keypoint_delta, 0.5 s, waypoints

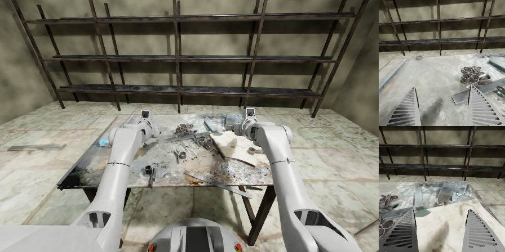R 270 449 751, 2 45 89, 100 -1 -2, 119. L -198 455 749, 1 46 89, 100 3 -2, 119. Base. Camera 589, 0 51 86, 100 1 0

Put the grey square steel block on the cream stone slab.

R500500500 L500500500 B524499500
